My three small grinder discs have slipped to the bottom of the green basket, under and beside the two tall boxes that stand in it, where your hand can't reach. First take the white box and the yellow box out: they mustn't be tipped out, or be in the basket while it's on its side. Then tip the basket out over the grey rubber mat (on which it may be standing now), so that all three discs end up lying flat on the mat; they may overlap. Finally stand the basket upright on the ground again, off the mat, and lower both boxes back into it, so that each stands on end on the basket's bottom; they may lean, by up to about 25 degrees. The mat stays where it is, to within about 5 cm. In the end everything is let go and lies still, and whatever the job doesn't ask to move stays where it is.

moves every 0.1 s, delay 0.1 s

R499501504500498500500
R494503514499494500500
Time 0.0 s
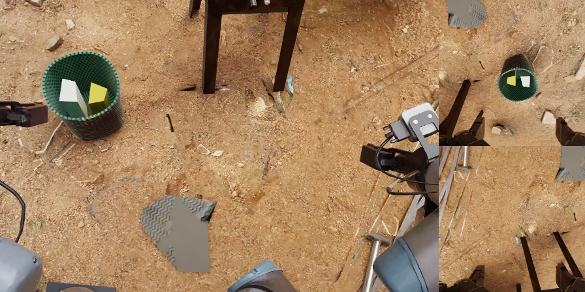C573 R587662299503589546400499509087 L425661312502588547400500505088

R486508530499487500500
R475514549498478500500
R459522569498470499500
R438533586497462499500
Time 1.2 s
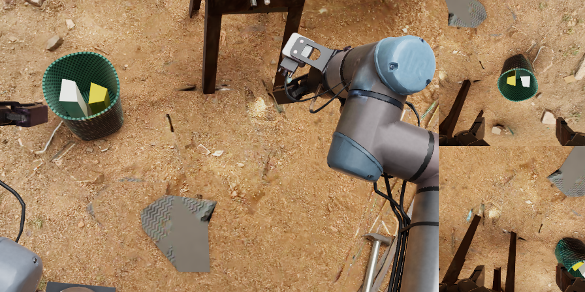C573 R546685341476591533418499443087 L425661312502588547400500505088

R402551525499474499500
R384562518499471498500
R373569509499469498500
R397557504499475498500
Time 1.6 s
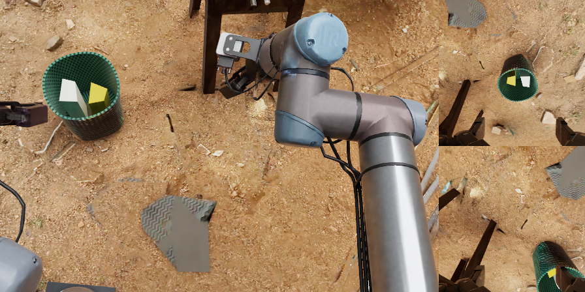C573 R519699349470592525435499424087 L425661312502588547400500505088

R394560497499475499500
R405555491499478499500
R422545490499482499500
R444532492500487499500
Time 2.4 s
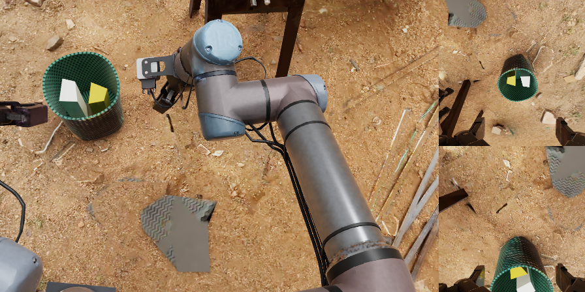C573 R483719348466593514461499408087 L425661312502588547400500505088

R498501500
hold
hold
hold
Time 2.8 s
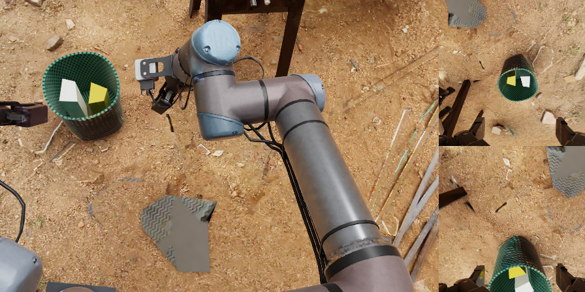C573 R482720348465593513462499408087 L425661312502588547400500505088

hold
R496501504
R482505513500498499500
R462512525500495499500
R437523537500491499500
R412535545499488499500
R389549548499485499500
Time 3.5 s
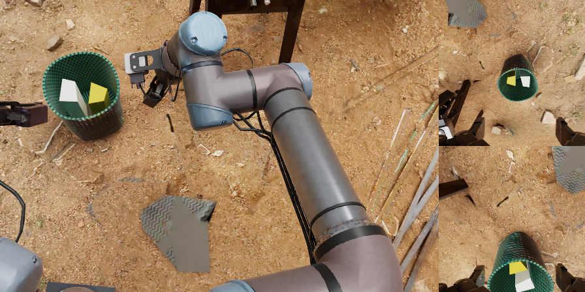C573 R472723355465593512466499406087 L425661312502588547400500505088

R408543537499488499500
R397553531499487499500
R390563523500487499500
R412552516500490499500
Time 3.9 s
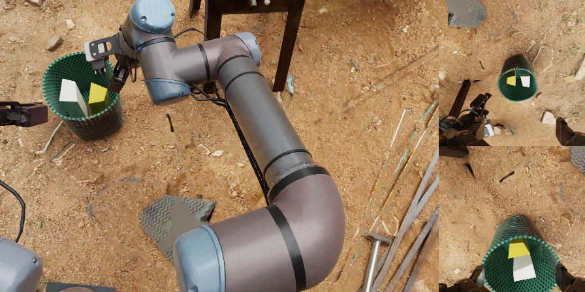C573 R448734366465593507477499403087 L425661312502588547400500505088

R406560509500489499500
R408562502500489499500
R413562497499489499500
R428553495499491499500
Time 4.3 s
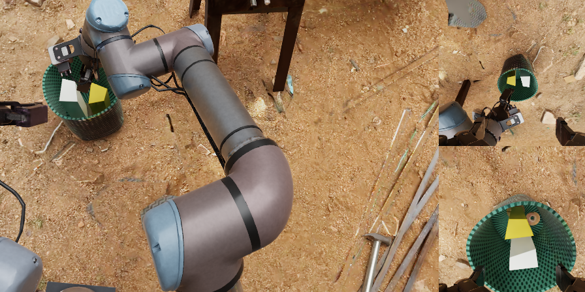C573 R425748369465593504486499401087 L425661312502588547400500505088

R451537495499494499500
R471523496500496499500
R485513497
R493507498
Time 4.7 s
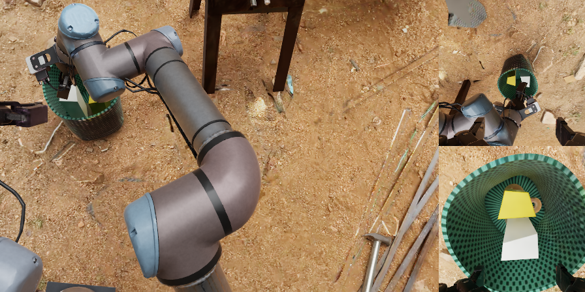C573 R414757368465594502491499400087 L425661312502588547400500505088

R497504499
R499502499
hold
hold
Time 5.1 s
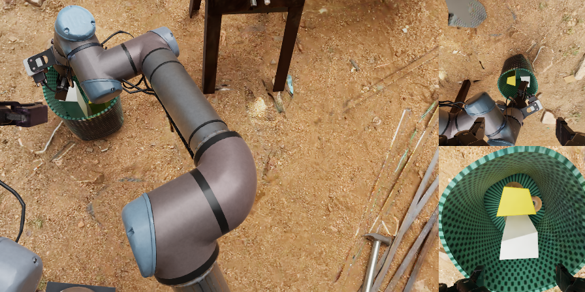C573 R413758368465594502492499400087 L425661312502588547400500505088

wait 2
R500506500500501501493
R500512499499501501493
R500518499499501501493
R500522498
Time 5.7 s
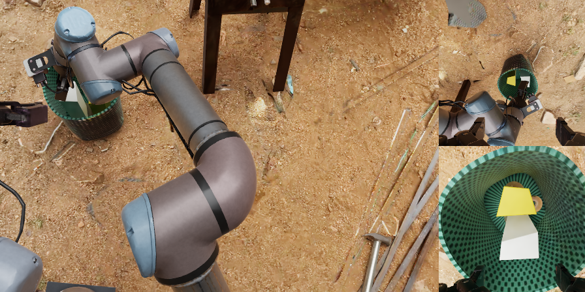C573 R413759368465594502492499400084 L425661312502588547400500505088

R500524499
R500525499
R500525499
R500523499
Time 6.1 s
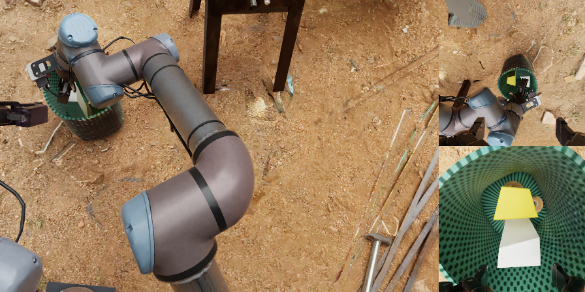C573 R413764367465594502491498400080 L425661312502588547400500505088

R499523499
R499524499
R499525499
R499520498
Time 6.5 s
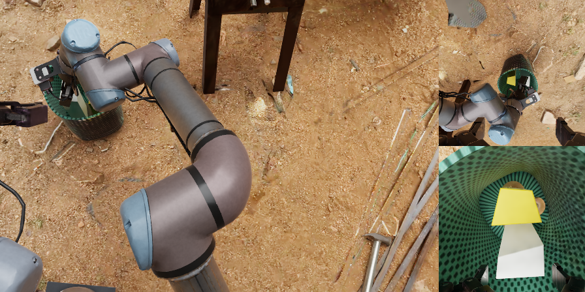C573 R412769367465594502491498400080 L425661312502588547400500505088

R499520498
R499520499
R499522499
R499519499
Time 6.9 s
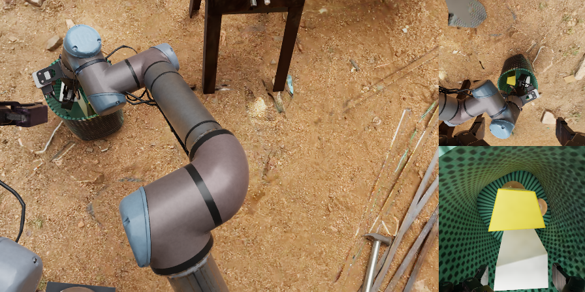C573 R412775367465593502491498400080 L425661312502588547400500505088

R499516499
R499513499
R500507499500500500460
R500502499500500500460
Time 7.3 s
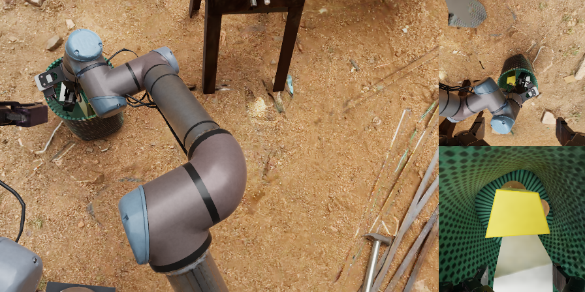C573 R412779367465593502491498400080 L425661312502588547400500505088

R500498499500500500460
R500495500
R500493500500500500460
R501492500500500500460
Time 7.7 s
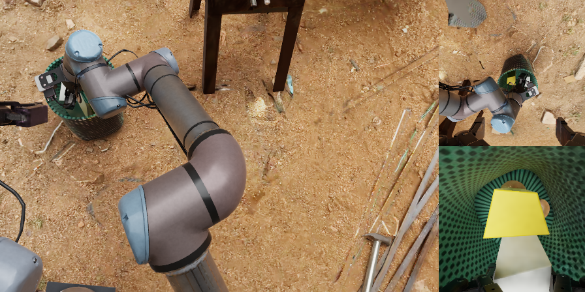C573 R412779367464593502491498400060 L425661312502588547400500505088

R501486500500500500460
R501480501500500500460
R501476501
R501474501
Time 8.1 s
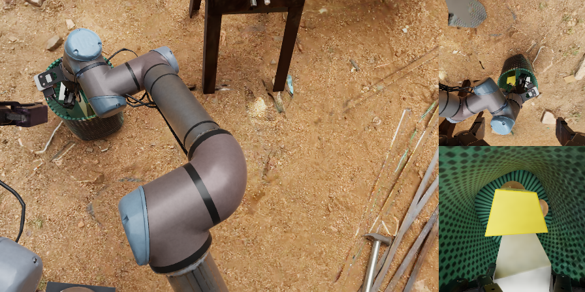C573 R412776367465594501491498400060 L425661312502588547400500505088

R501472501
R501471502
R501470502
R501470502
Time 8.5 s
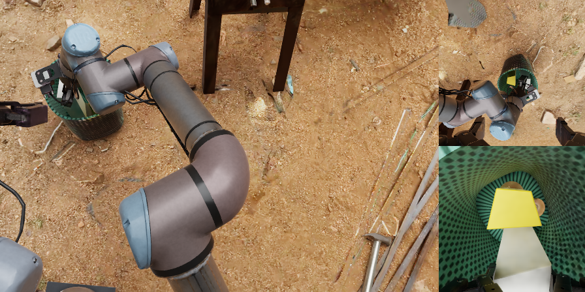C573 R412771366465594501492498400060 L425661312502588547400500505088

R502470502
R502470503
R502470503
R502470503
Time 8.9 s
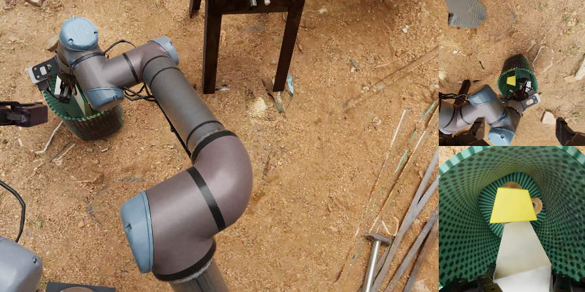C573 R413765367465594501492498400060 L425661312502588547400500505088

R501470502
R501470502
R501470502
R502470502
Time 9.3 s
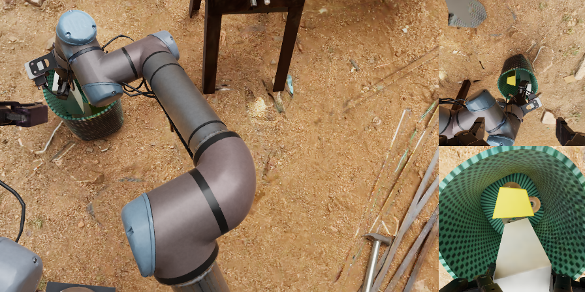C573 R413760367465594501492498400060 L425661312502588547400500505088

R502470502
R502470502
R502470502
R501470502
